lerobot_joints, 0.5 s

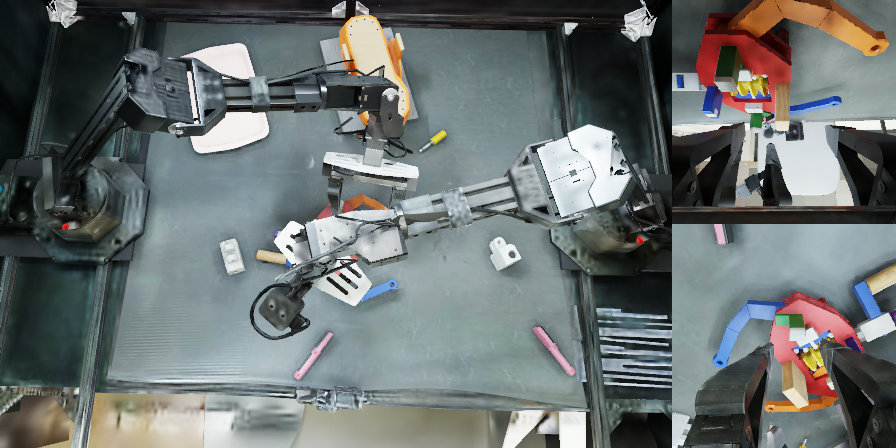R joints 14 35 -30 0 84 -37, -121 31 97, 0 -2 -100, 62 78 -1, 35. L joints 14 40 -25 -41 92 -64, -41 -19 97, -70 11 -71, -14 -99 -1, 69. Camera -284 22 937, 28 0 -96, 2 -100 1
{"right_j1.pos": 13.5, "right_j2.pos": 35.5, "right_j3.pos": -29.9, "right_j4.pos": 0.0, "right_j5.pos": 84.1, "right_j6.pos": -37.2, "right_grip.pos": 51, "left_j1.pos": 13.5, "left_j2.pos": 40.0, "left_j3.pos": -25.0, "left_j4.pos": -41.4, "left_j5.pos": 91.8, "left_j6.pos": -64.3, "left_grip.pos": 99}

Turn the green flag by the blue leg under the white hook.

{"right_j1.pos": 13.5, "right_j2.pos": 35.4, "right_j3.pos": -29.9, "right_j4.pos": 0.0, "right_j5.pos": 84.0, "right_j6.pos": -37.2, "right_grip.pos": 52, "left_j1.pos": 11.6, "left_j2.pos": 40.1, "left_j3.pos": -22.0, "left_j4.pos": -41.9, "left_j5.pos": 89.7, "left_j6.pos": -62.9, "left_grip.pos": 100}
